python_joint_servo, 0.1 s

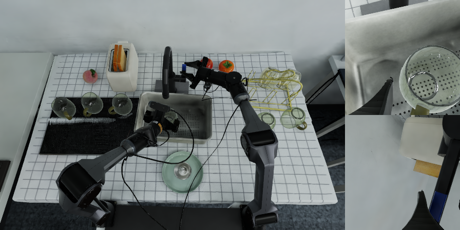R joints 10 133 -117 80 47 72, 570 -24 215, 48 84 -26, -87 41 -28, 39. L joints -39 97 -60 49 19 -62, 381 60 119, 65 -22 -73, -32 -95 0, 99. Camera 9 -1 937, 42 3 -91, 3 -100 -2
right.servo_j([0.168, 2.315, -2.043, 1.403, 0.826, 1.254])
right.gripper.move(0.039)
left.servo_j([-0.677, 1.697, -1.039, 0.848, 0.332, -1.082])
left.gripper.move(0.099)

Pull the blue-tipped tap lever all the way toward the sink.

right.servo_j([0.205, 2.276, -1.954, 1.415, 0.778, 1.086])
right.gripper.move(0.038)
left.servo_j([-0.673, 1.689, -1.021, 0.815, 0.322, -1.053])
left.gripper.move(0.100)
